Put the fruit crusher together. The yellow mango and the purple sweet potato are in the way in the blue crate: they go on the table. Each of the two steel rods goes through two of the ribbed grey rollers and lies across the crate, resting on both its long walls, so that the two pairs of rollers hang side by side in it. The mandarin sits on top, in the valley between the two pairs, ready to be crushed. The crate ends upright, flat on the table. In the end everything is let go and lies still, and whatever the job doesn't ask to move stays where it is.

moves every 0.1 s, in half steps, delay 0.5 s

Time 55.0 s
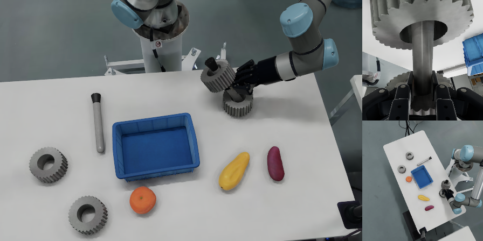C563 R535719392422563508525520595025

R481506511497508467490
R481506511497508467490
R481510511498508465490
R479512514496506465490
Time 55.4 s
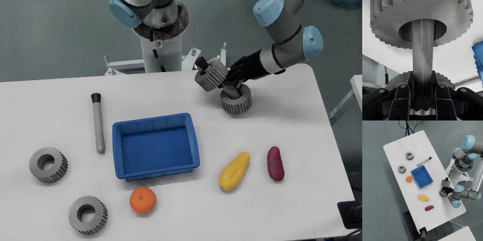C563 R531720395438578510535517592025

R479514512497506463490
R479514514496506465490
R480516509494504466490
R481516511489502468490
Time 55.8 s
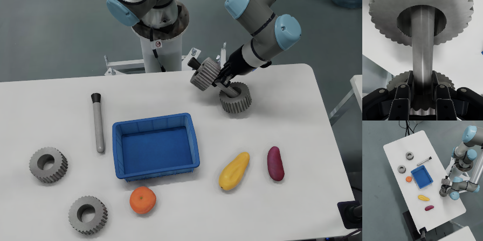C563 R527721397456589511543510590025

R482516509487500469490
R483514510485500471490
R480514509492500484490
R475514513496500495490
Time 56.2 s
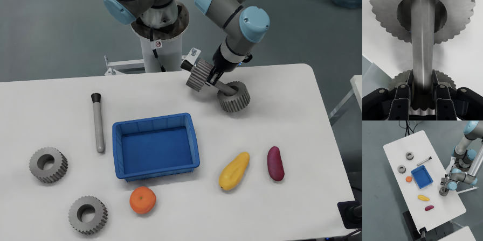C563 R523724399478597510548502588025

R475514513
R478510510
R499500498502500506490
R514494491506500511490
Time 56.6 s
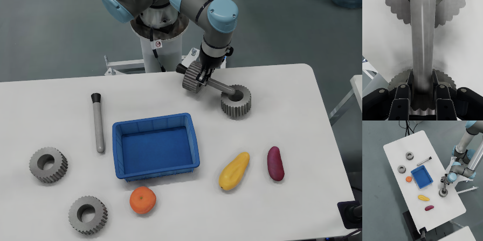C563 R521727401494600503548500588025

R527490486507500513490
R523492488506500511490
R523494488505500507490
R524496485505500507490
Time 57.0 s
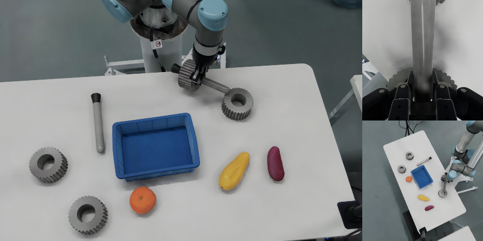C563 R516729403496600502548500588025

R528496484502500506490
R530498483502500506490
R526498484502500506490
R516488490499500498490
